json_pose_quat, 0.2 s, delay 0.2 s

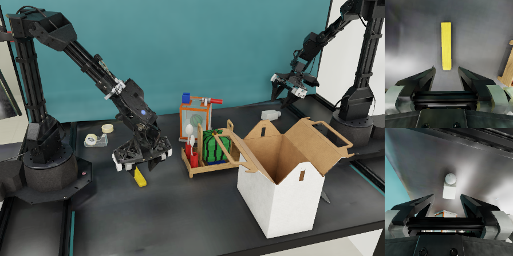R 267 -345 61, -6 45 -89, -97 -24 -5, 53. L -33 228 55, 36 8 -93, 24 -97 1, 45. Camera -811 277 627, 84 -21 -49, -24 -97 0
{"right": {"position": [0.267, -0.345, 0.061], "rotation": [0.164, -0.770, 0.594, 0.166], "gripper": 0.053}, "left": {"position": [-0.033, 0.228, 0.055], "rotation": [0.019, -0.975, -0.118, -0.187], "gripper": 0.045}}

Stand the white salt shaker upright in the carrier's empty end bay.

{"right": {"position": [0.265, -0.349, 0.052], "rotation": [0.155, -0.749, 0.617, 0.187], "gripper": 0.054}, "left": {"gripper": 0.046}}
